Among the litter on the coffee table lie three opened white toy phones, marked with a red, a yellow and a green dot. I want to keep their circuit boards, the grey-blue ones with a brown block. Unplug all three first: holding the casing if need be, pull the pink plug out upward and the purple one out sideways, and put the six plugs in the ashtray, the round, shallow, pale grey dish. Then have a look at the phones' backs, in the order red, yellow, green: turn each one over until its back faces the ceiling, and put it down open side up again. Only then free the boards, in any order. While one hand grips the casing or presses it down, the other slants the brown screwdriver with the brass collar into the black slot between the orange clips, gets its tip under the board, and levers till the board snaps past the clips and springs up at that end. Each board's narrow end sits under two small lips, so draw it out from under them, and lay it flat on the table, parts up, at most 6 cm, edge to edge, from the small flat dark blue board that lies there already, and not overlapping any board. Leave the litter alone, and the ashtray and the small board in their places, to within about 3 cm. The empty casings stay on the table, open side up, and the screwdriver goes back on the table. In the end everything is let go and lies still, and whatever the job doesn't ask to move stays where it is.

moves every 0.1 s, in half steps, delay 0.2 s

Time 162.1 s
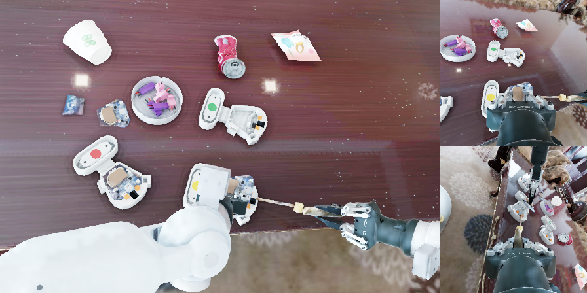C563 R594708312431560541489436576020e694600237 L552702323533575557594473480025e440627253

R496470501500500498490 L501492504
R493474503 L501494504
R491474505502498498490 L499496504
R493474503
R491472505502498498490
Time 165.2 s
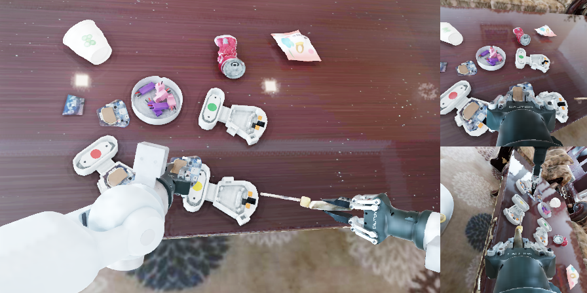C563 R594699312433563540486437576020e695595233 L523700331528576559596480481025e429615240

L429502518501498506490
L427504518
L425504517499496506490
L425506517501496506490
L429506518
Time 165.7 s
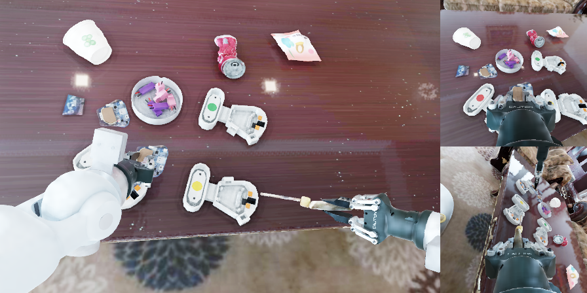C563 R594699312433563540486437576020e695595233 L503701336523577560597485482025e425609232

L425508517499498506490
L423510517501496506490
L427510516501496506490
L425514513499496506490
L427512516
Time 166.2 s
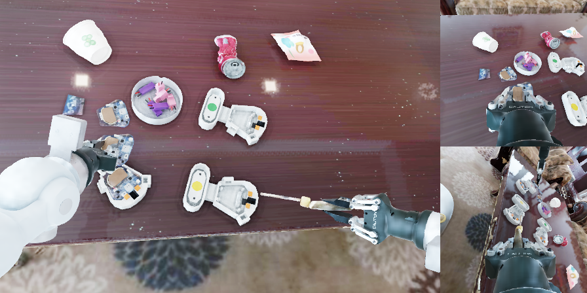C563 R594699312433563540486437576020e695595233 L486702341519577562598489484025e423606228

L425516515499498504490
L423518515501498506490
L427522516501498506490
L425524515499496506490
L429532514499496506490
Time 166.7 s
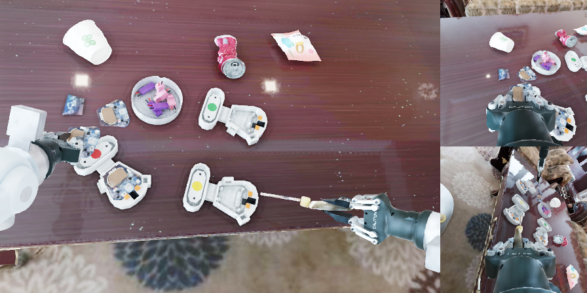C563 R594699312433563540486437576020e695595233 L471704344516577562598492484025e422605226

L435538515501498506490
L448548511
L457556506499496504490
L476538500
L490528497
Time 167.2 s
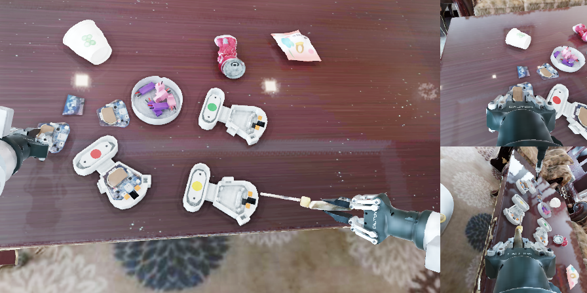C563 R594699312433563540486437576020e695595233 L455713349511576564599497486025e423607228

L496524499
L500522498
L501516496
L500508498500500502516
L503508496498500502516
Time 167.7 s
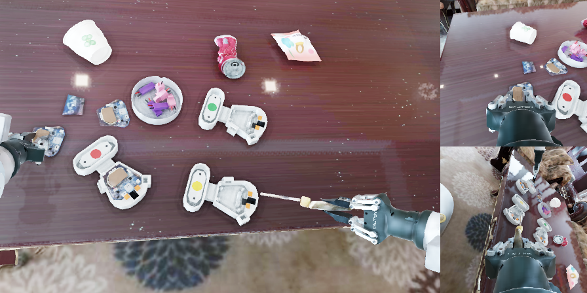C563 R594699312433563540486437576020e695595233 L453717349510577564599497487025e424609230

L505508497498500500514
L505506497500502500505
L500504498
L499504496
hold
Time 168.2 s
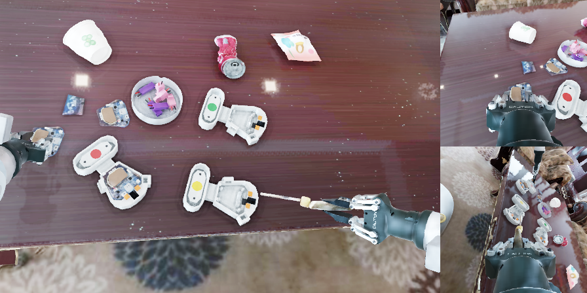C563 R594699312433563540486436576020e695595233 L454718349510577563599498486039e424609230

L499482496
L499462492
L497450495
L500452498
L500470500
